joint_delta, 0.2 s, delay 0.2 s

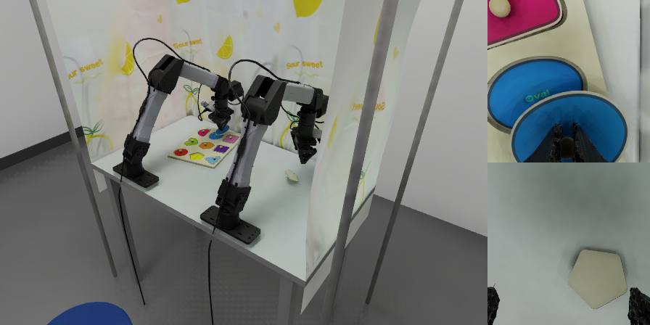R joints -7 115 94 -66 -6 38, 393 -258 96, 6 10 -99, -71 -69 -12, 85. L joints -13 122 93 -50 -18 -98, 446 178 52, 23 25 -94, 97 -10 21, 10. Camera -633 -763 787, 67 51 -54, 60 -80 0

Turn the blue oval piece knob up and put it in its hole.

R491529507458534485501 L499522481520458490490
